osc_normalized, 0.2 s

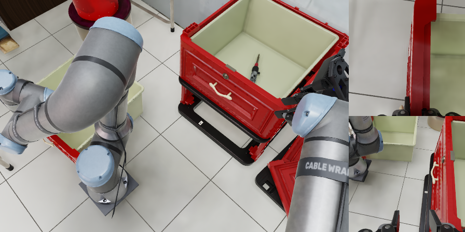R 410 -52 546, -11 63 -77, 98 19 2, 42. L -55 664 180, -3 23 -97, 99 16 0, 15. Camera -36 -115 1119, 36 36 -86, 71 -71 0

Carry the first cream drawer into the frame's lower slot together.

[-0.007, 0.047, -0.036, 0.001, 0.005, 0.057, 0.03, 0.073, -0.015, 0.000, 0.008, 0.007, 0.050, 1.00]
